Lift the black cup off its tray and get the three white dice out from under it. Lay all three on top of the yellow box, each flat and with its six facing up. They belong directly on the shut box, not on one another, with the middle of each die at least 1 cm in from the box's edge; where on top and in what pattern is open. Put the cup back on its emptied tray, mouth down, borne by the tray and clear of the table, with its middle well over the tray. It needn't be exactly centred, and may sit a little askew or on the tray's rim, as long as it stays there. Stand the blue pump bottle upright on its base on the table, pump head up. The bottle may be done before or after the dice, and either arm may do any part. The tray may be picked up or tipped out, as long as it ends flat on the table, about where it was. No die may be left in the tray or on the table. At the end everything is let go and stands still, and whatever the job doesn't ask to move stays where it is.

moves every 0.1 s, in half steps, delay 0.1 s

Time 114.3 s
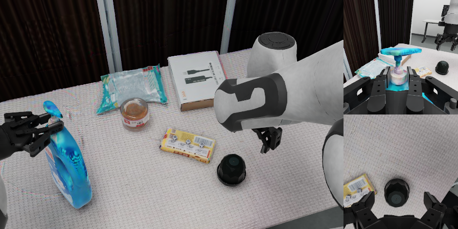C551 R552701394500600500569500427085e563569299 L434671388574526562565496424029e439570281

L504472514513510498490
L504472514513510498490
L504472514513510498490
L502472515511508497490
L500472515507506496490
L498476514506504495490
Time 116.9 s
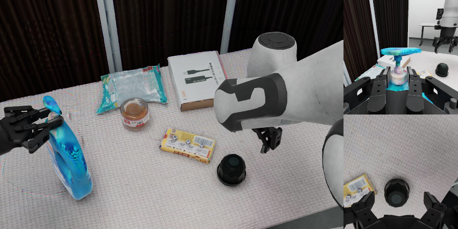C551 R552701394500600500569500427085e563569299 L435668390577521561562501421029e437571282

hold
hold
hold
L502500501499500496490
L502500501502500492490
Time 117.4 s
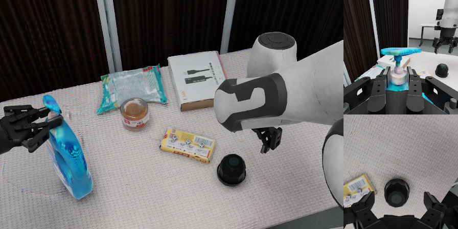C551 R552701394500600500569499427085e563569299 L435668390577521561562501421029e437571283

L502502501505500489490
L499504502508500488490
L497508503510498488490
L496508505511498491490
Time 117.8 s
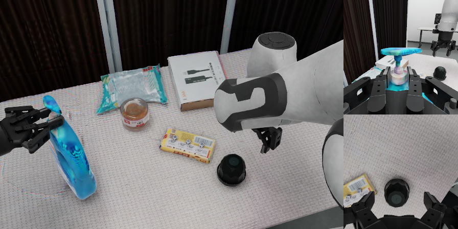C551 R552701394500600500569499427085e563569299 L436667389579517560561498421029e435571284

L496512507511496493490
L496514507510496495490
L496516507509496497490
L496516507507496498490
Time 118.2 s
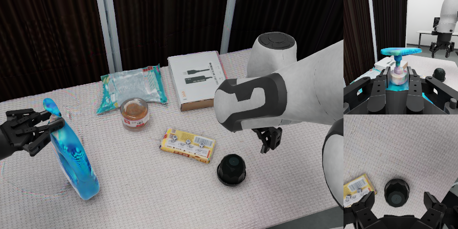C551 R552701394500600500569499427085e563569299 L435670389579514560560498420029e432572285

L495510509507496498490
L496506507507496498490
L498504508506496500490
L498502506506496500490
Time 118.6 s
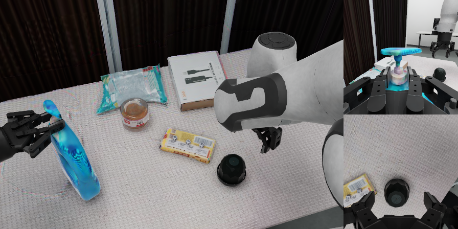C551 R552701394500600500569499427085e563569299 L435671389579513560560497420029e431572286

L498502506506496500490
L498502506506496500490
L498502506506496500490
L498502506506496500490
L498504506506496500490
L499504504506496500490
L501504502
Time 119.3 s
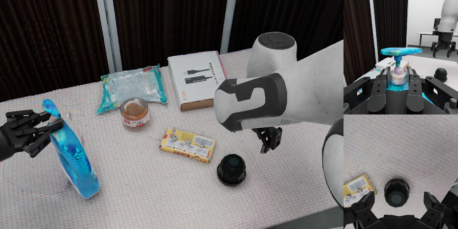C551 R552701394500600500569499427085e563569299 L435671390579512561561499421029e430572287

L504502501
L504502501
L504502501
L504502501
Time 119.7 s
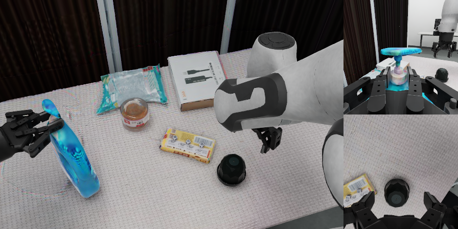C551 R552701394500600500569499427085e563569299 L434671390578512561561499421029e430573287

L504502501502498501540
L504502499500498500540
L504502499500500500540
L502518494496500505540
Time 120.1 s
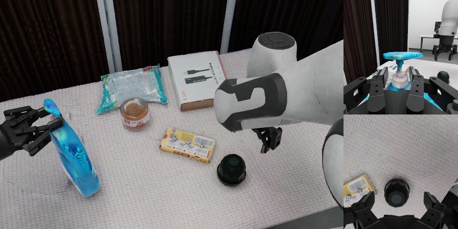C551 R552701394500600500569499427085e563569299 L435667391578508562562501421047e430573287

L503530490494500506538
L504534489492500506528
L499536483492500506519
L492538477492500506510
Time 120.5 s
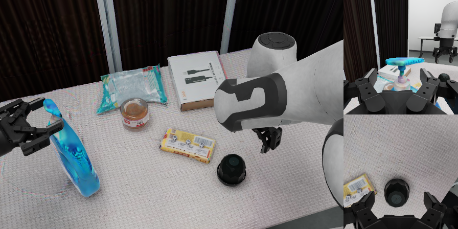C551 R552701394500600500569499427085e563569299 L434666392579507562562501421084e430573287

L479538466491500508500
L468540455491500508500
L450542439489502507500
L437542424489502507500
